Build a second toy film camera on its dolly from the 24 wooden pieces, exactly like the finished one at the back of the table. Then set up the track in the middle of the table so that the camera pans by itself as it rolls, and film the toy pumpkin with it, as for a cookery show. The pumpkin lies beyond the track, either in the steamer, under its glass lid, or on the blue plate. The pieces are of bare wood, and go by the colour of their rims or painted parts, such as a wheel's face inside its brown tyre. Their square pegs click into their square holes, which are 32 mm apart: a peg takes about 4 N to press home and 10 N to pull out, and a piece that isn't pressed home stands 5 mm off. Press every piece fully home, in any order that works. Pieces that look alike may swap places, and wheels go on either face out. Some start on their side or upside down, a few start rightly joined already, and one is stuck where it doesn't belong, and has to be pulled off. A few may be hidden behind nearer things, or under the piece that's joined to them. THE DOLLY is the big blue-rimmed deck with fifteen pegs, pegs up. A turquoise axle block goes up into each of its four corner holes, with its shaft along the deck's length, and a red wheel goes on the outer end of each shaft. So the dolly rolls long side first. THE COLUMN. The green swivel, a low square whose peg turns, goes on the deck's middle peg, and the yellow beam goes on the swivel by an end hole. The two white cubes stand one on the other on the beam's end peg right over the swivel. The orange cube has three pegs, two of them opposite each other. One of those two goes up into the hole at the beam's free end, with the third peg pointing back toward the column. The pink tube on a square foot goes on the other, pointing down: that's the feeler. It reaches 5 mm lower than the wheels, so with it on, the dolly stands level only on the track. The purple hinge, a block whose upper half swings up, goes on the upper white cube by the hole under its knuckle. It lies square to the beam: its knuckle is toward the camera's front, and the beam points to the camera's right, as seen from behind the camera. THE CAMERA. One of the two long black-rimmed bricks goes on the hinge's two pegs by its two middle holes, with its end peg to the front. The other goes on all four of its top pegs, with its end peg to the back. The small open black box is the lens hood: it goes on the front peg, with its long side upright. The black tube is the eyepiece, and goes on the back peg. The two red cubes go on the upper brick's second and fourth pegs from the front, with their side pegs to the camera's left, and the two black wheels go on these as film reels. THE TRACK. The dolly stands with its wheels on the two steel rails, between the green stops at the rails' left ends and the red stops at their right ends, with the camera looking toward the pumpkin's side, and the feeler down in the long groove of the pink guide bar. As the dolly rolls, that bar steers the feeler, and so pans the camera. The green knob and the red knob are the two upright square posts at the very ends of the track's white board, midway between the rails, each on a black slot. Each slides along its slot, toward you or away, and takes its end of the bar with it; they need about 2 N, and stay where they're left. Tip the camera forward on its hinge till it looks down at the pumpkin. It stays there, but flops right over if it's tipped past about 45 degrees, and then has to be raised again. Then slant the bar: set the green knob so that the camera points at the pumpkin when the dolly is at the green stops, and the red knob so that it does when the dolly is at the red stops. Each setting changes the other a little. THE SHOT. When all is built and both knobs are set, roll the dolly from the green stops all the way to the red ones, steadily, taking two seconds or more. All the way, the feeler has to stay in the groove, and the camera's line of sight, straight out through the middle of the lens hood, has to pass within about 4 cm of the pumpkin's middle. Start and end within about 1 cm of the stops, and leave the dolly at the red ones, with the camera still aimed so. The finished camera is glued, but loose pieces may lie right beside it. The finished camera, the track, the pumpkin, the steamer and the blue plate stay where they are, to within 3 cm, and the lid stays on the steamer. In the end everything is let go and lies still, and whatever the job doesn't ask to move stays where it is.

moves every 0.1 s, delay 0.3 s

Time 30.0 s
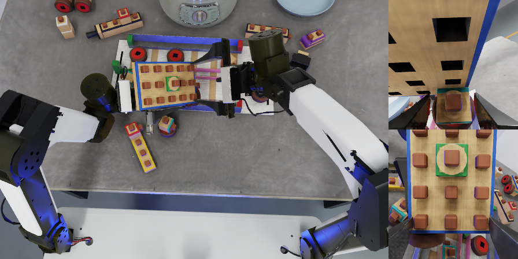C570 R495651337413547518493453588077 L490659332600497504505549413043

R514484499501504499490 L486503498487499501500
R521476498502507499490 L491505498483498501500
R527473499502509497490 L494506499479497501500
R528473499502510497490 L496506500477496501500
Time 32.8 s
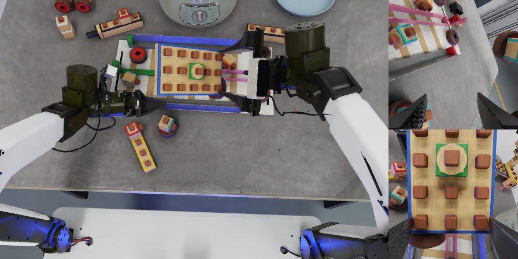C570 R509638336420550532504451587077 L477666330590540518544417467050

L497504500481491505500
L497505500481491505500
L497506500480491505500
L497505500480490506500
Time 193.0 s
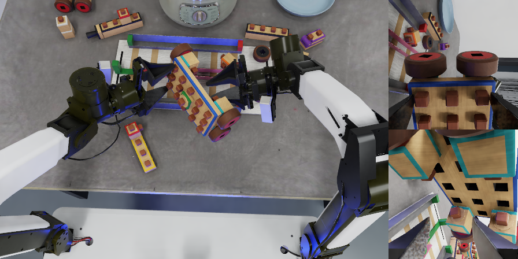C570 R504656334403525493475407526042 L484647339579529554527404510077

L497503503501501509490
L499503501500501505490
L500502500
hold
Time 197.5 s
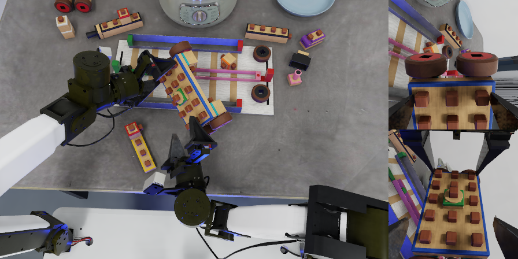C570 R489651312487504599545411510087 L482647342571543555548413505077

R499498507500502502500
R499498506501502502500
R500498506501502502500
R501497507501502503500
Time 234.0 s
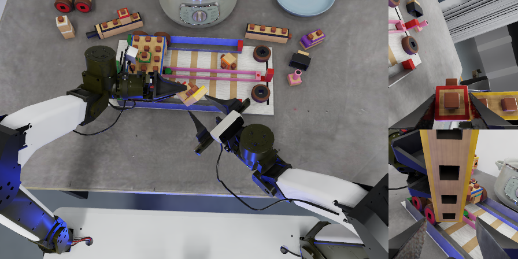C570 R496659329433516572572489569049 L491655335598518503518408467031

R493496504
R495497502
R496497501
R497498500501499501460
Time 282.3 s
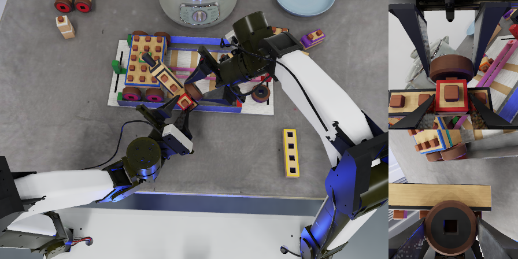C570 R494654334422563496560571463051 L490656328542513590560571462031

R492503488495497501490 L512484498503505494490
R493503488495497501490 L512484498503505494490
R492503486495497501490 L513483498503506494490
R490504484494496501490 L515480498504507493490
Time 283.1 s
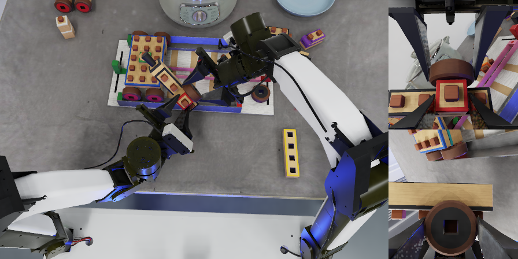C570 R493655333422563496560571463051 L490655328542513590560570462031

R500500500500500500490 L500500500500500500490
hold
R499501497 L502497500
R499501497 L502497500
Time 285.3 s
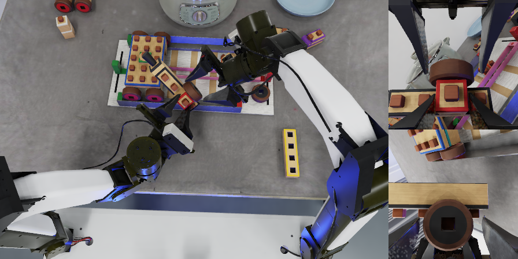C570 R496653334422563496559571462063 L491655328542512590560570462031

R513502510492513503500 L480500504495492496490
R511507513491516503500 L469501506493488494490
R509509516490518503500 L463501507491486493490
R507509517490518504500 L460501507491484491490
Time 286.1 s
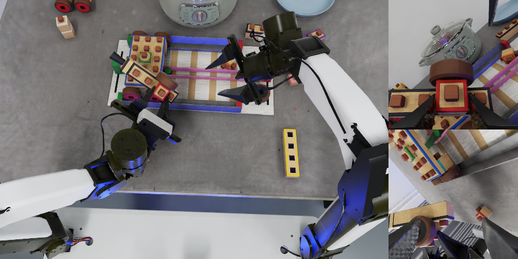C570 R506655341420560509540564434063 L476651332525517595577557470031

R507507512494512501492 L475501504494490494490
R507506513493513501500 L475504504494489494490
R507509514491515502500 L468505505492487492490
R506508511494512501500 L475503504494490494490
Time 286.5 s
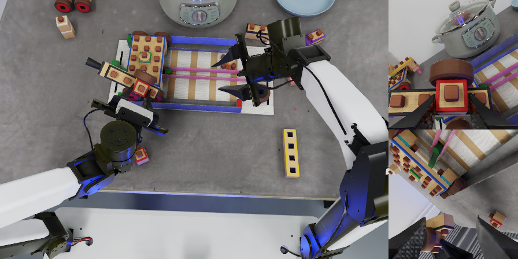C570 R508658345421559517526558423050 L465651334513524596585547477031

R507508513494513502500 L475505504494490494490
R508510515492516502500 L469508505493487492490
R507507512493512501500 L475506503495489494490
R508508513493513501500 L476508503494490494490
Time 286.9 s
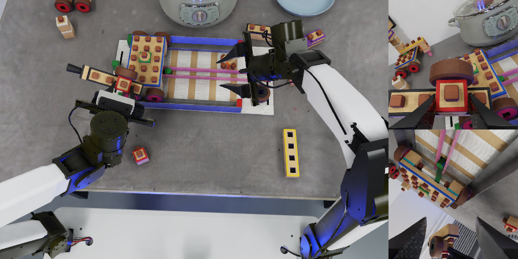C570 R510660349422558524513552415049 L455652336502531595591538486031

R508511514491515502500 L469510505493488492490
R507510512493512501500 L475507503495490494490
R508510512493513501500 L476510503494490494490
R509511513492515502500 L471512505493488492490
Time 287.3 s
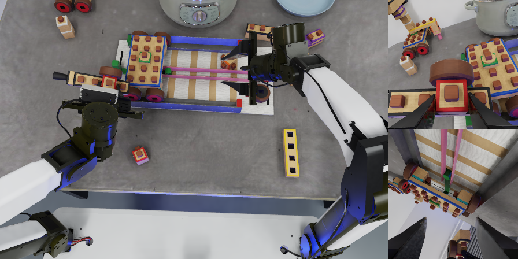C570 R513663353425558531497544410049 L445654339492538592596529496031

R508510511493513501500 L475510503494490494490
R508510512492513501500 L476513502494490494490
R508511514491515502500 L471516504493488492490
R507510512493513502500 L475513503494490494490
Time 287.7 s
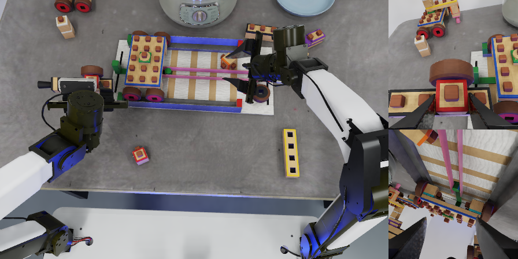C570 R515666357429560538482536408049 L435657341483546587598520509031

R508509512493513502500 L476514503494490494490
R509511513492515502500 L472517505494489493490
R508511511493513501500 L475515503494490494490
R508510512492513501500 L476516502494490494490
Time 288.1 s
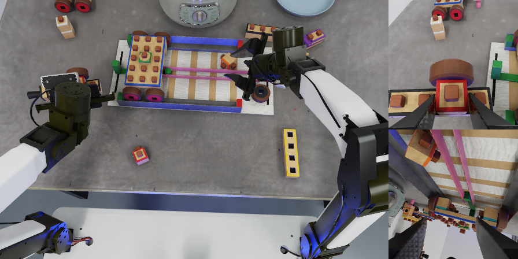C570 R517669361434561543467527410049 L425662343476554581597512521031

R509512513491515502500 L473518504494489493490
R508510511492513501500 L476516502494490495490
R508510512492514502500 L482516501495492495490
R509510512492514502500 L484516502496493496490
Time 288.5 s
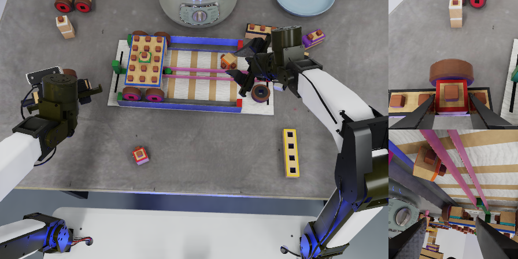C570 R520673365439564547452518414049 L415668345471562573594505533031

R508511510493513501500 L486515501496494497490
R507509509494511501500 L491512501498497498490
R506507509494510501500 L495511501499498499490
R506507508494509501500 L496512500
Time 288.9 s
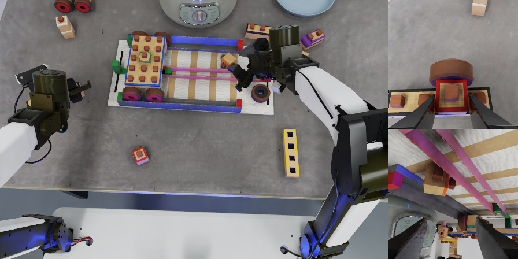C570 R522676368445567550439509422049 L408674346468568565590502543031

R505506504496507501500 L496511498
R504507502496505500500 L497509498
R504506503497504500500 L498509498
R504506503497504500500 L499511498
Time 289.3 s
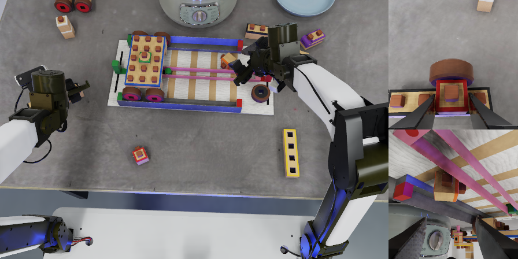C570 R524678371450569552430503428049 L407677347468569564589500545031

R503505502497504500500 L499509498
R503504501498503499500 L498508498
R503504500 L498508497
R502504500 L499507497
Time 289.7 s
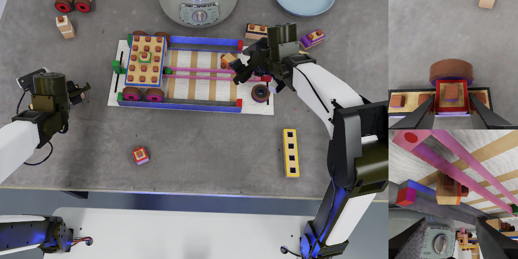C570 R525679372451570552428501431049 L406680347468569564589500545031

R501504500 L498504498
R501503500 L498503498
R502504499 L499503498
R502504499 L498503498
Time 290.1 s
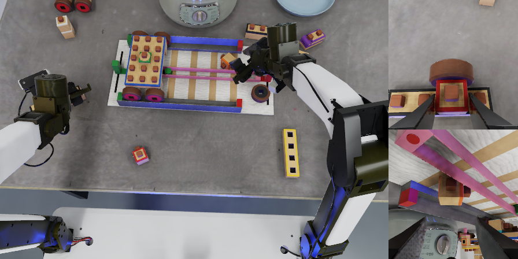C570 R525679372452570553427501432049 L406681347468569565589500545031

R502504499 L498503498
R502504499 L498503498
R502504499 L499503498
R502504499 L499503498
R501504499 L498503498
R501503500 L498502498
L499502498
L498503497
L498503497
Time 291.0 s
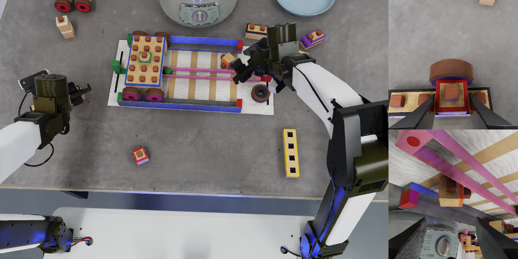C570 R525679372453571553426501432049 L406681347468569565589500545031

L499503498
L499502498
L498502498
L498503497
L499503498
L499503498
L498502498
L498503497
L499503497
L499503498
L499503498
L498502497498499500514
R499499500 L498502497498499500510
L499503497498499500507
R499499500500499501500 L499503497
L500503497
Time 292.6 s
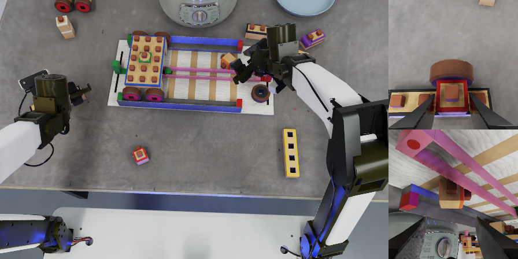C570 R525680372453571552426501433049 L406681347468569564589500545036

R499499500 L500502496
R498499500 L501500494
R498499500 L502497493499500501500
R498499499 L504493490
R498499499 L505493487
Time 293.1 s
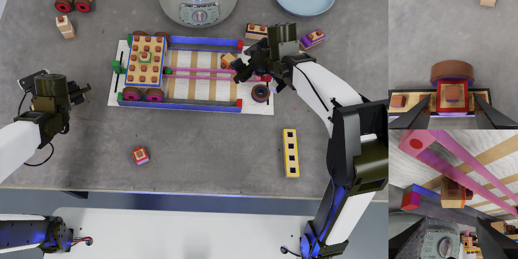C570 R526679373453571553426501433049 L406681347468569564589499546040

R498500499 L503497487497500501500
R498499499 L502499488497499501500
R498499499 L502500488497499501500
R498499499 L502500488496499501500
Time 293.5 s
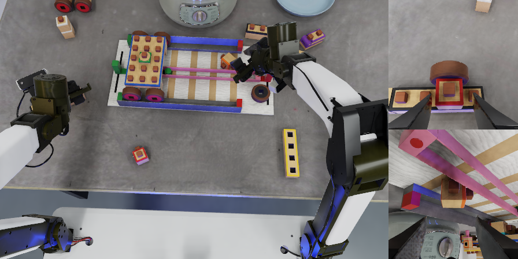C570 R526679373453571553426501433049 L408677345468568566589498545040

R498499499 L501501489496499501500
R498499499 L500502491497499501500
L500499493
L501498492
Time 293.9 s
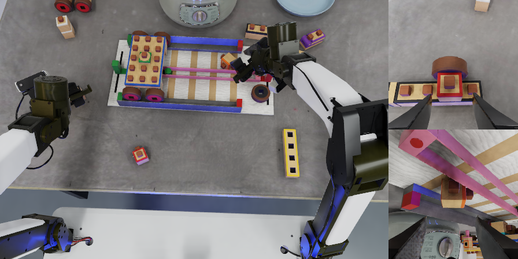C570 R526679373453571552426501433049 L409675342468568566589499545040

L500500493
L499502495
L499502496
L499502496
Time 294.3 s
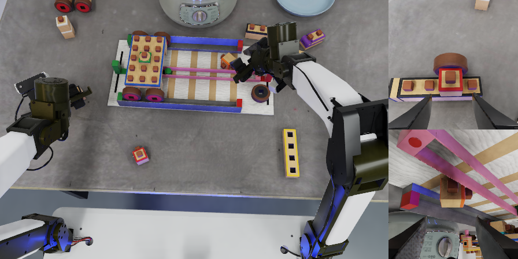C570 R525679373453571552426500433049 L410674341468569565589499545040

L499502497
L499502497
L499503497
L499503497
L498503497
L498503497
L499503497
L499503497
L498503497
L498503497
L499503497
L499503497
L498503497
L498503496
L499503497
L499503497
L498503497
L498503497
L499503497
L499503497
L498503497
L498503497
R498502501 L499503497
R497505503 L499503497
R494509506501500500500 L499503497
R492513509501500499500 L498503497
R491514510 L498503497
R492514511 L499503497
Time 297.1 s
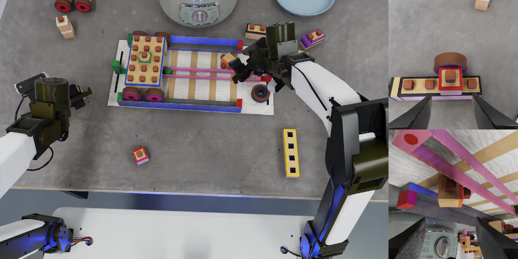C570 R524680373452570552427500432049 L410673340468569565589499545040

R494512510 L499503497
R496510508 L498503497
R499506505 L498503497
R500503503 L499503497
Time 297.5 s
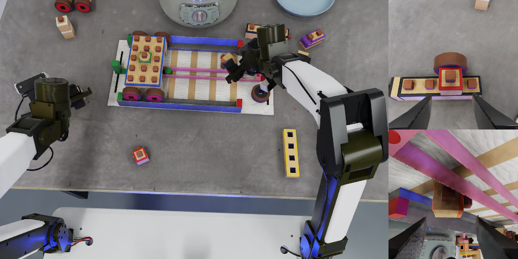C570 R520685376451570552428501431049 L410673340468569565589499545040

R501502503 L499503497
R501502502 L498503496
R502503501500501499460 L498503497
R502503501500501499460 L499503497
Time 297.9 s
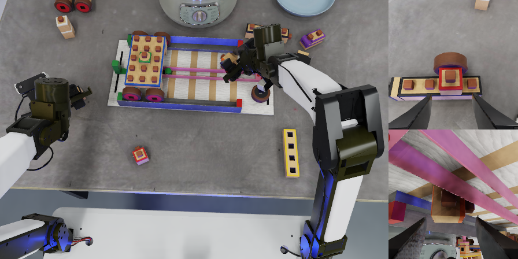C570 R519686378451570552428501431049 L410673340468569565589499545040

R502503501499501500465 L499503497
R502503501499501500470 L498503497
R502503501499501499470 L498503497
R502503500499501499470 L499503497
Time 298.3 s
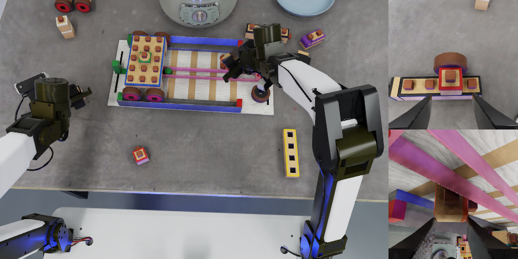C570 R519686378451570552428502431030 L410673340468569565589499545040

R502500500 L499503497
R502498499 L498503497
R503490497 L498503497
R504483496 L499503497
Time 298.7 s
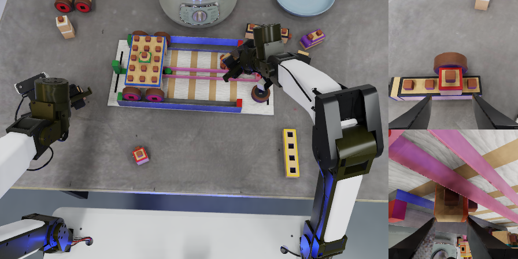C570 R519686378451570552428501431030 L410673340468569565589499545040

R504477496 L499503497
R504477496 L498503497
R503487497 L498503497
R503496499 L499503497
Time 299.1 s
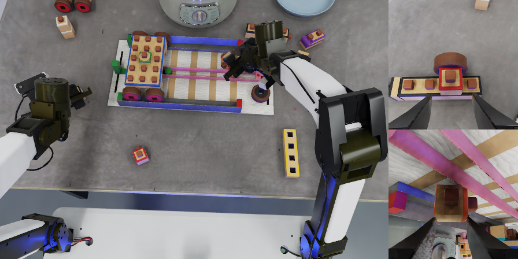C570 R520682377451570552428501431030 L410673340468569565589499545040

R503501500 L499503497
R503501501 L499503497
R502500501 L498503496
R502500501 L498503497
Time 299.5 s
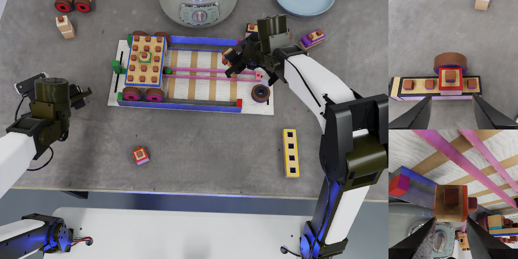C570 R520677376451570552428501431030 L410673340468569565589499545040

R502500501 L499503497
R502500501 L499503497
R502500501 L498503497
L498503497
L499503497
L499503497
L499503497
L498503497
L498503497
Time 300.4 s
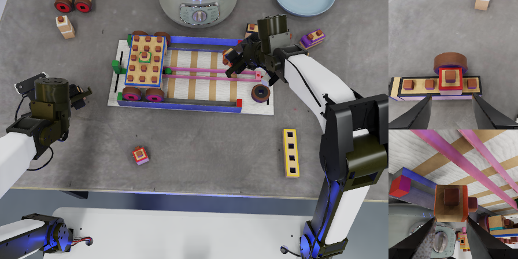C570 R520677376452571552427501431030 L410673340468569565589499545040

L499503497
L499503497
L498503497
L498503497
L499503497
L499503497
L498503497
L498503496
L499503497
L499503497
R502500497499499498490 L498503497
R503500495499498496490 L498503497
R507500489497497492490 L499503497
R509499484495495489490 L499503497
R512500479493494485490 L498503497
R514502475492492482490 L498503497
R516503472492492481490 L499503497
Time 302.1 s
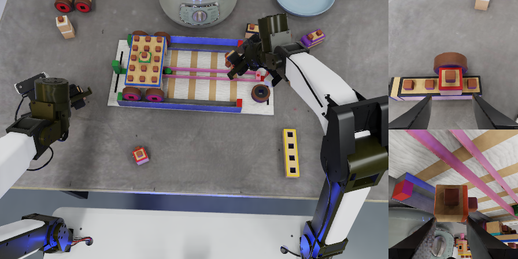C570 R522677373456575549429504429030 L410673340468569565589499545040

R517503471492492481490 L499503497
R517503472491492481490 L498503497
R517503472491491480490 L498503497
R517502472491491480490 L499503497
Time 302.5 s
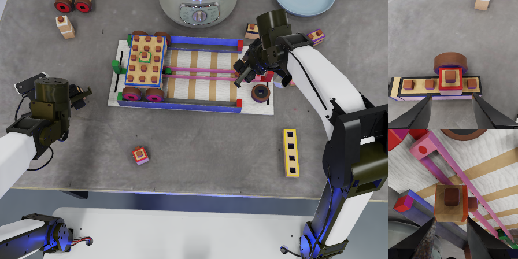C570 R527677365469587537437511423030 L410673340468569565589499545040

R518502472491492480490 L499503497
R518501472491492480490 L498503497
R519500472491492480490 L498503497
R519500472491492480490 L499503497
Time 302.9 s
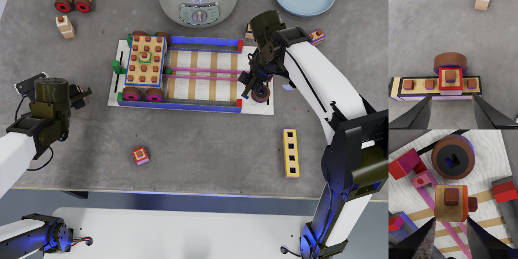C570 R533677355487596524449515415030 L410673340468569565589499545040

R520500472491492480490 L499503497
R520499472492491480490 L499503497
R520499472491491480490 L498503497
R520499472491492479490 L498503497
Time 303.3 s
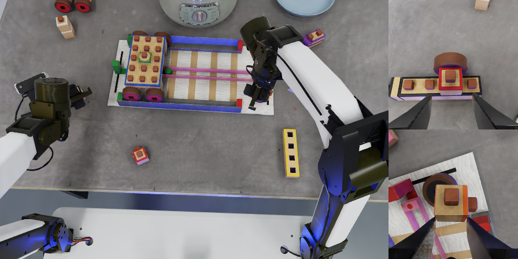C570 R538677346508599513462516409030 L410673340468569565589499545040

R521499472491492479490 L499503497
R521499472491492479490 L499503497
R521498472491492479490 L498503497
R521497472491492479490 L498503497
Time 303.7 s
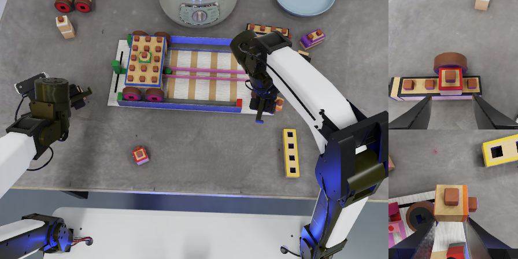C570 R544677336530595505475513404030 L410673340468569565589499545040

R520496474491492481490 L499503497
R514496483494495486490 L499503497
R512499486496496489490 L498503497
R512503487496496489490 L498503497
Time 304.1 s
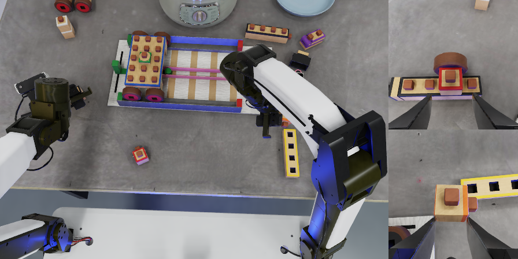C570 R550677326552586499488506401030 L410673340468569565589499545040

R510503487496497490490 L499503497
R508503491497498492490 L499503497
R507504493497498494490 L499503497
R506505494498498495490 L498503497
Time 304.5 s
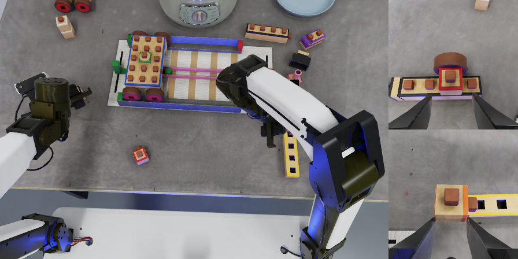C570 R553678321561579498494502400030 L410673340468569565589499545040

R505505496499498496490 L498503497
R504505497499499496490 L499503497
R503506498499499497490 L499503497
R503503498 L498503497
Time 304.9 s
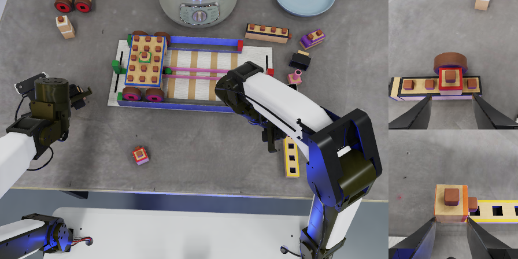C570 R555680319565576497495500400030 L410673340468569565589499545040

R503500498 L498503497
R503499498 L499503497
R503499498 L499503497
R503499498 L498503497
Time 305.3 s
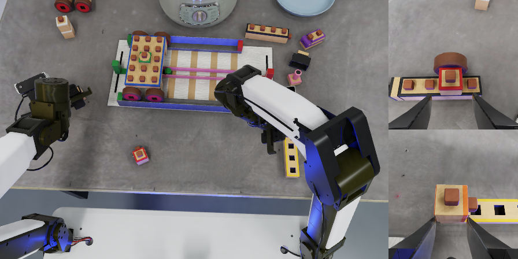C570 R555682319566575497496500400030 L410673340468569565589499545040

R503499498 L498503497
R503499498 L499503497
R503499497 L499503497
R502499497 L499503497
R501499499 L498503497
L498503497
L499503497
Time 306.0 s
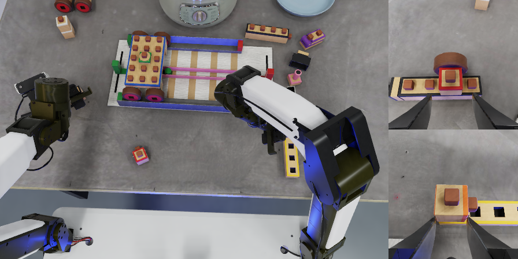C570 R555682319567574497496500400030 L410673340468569565589499545040

L499503497
L498503497
L498503497
L499503497
L499503497
L499503497
L499503497
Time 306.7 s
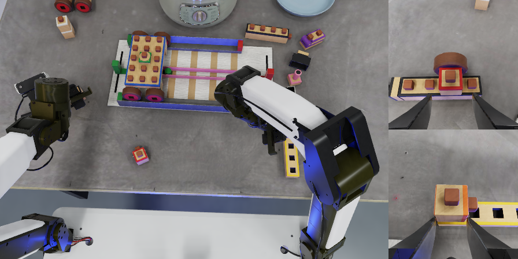C570 R555682319567574497497499400030 L410673340468569565589499545040

L498503497
L498503497
L499503497
L499503497
L498503497
L498503497
L499503497
R500501500 L499503497
R500502500 L499503497
R500503501500500499490 L498503497
R500503501 L498503497
R499503501 L499503497
L499503497
L498503497
L498503496
L499503497
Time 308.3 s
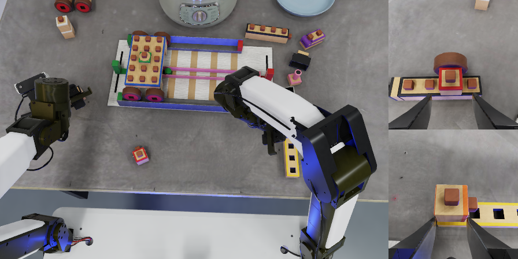C570 R555683319568573497497498400030 L410673340468569565589499545040

L499503497
L498503497
L498503496
L499503497
L499503497
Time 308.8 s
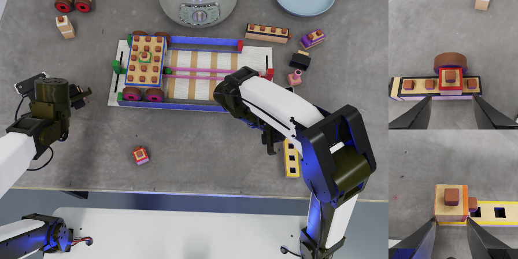C570 R555683319568573497497499400030 L410673340468569565589499545040

L498503496
L498503497
L499503497
L499503497
L498503497
L498503497
L499503497
L499503497
L498503496
L498503497
L499503497
L499503497
L498503497
L498503497
L499503496
L499503497
L499503497
R500501500 L498503497
R500503500 L498503497
R500503500 L499503497
R500503500 L499503497
R499503500 L498503497
R499503499 L498503496
L499503497
L499503497
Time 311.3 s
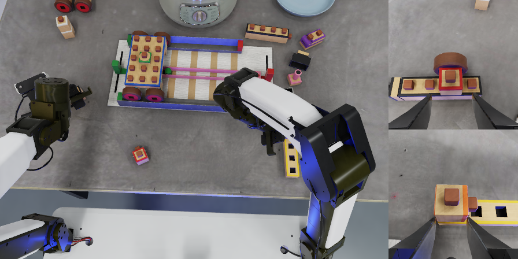C570 R555684319568573497497499400030 L410673340468569565589499545040

R501500499 L499503497
R501500500 L498503497
R502499501 L498503497
R501499503 L499503497
